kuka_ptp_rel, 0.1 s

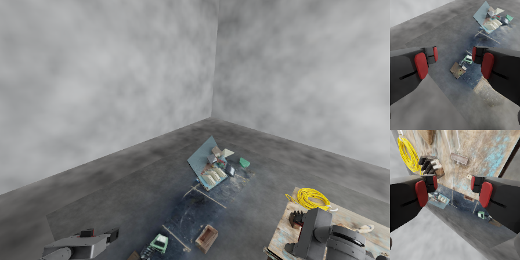R joints 131 -56 28 102 15 -86 2, 649 -490 71, 56 -22 -80, -64 51 -58, 106. L joints -82 -95 102 -102 20 50 -19, 702 437 -8, 74 4 -67, 2 -100 -3, 106. Torso joints 542. Base. Camera 121 1 824, 92 -2 -40, 0 -100 3

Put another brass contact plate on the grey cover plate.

R: PTP_REL {A1 0.54, A2 -1.30, A3 -0.20, A4 -1.03, A5 -0.34, A6 -1.20, A7 1.27}
R: GRIP(105.8)
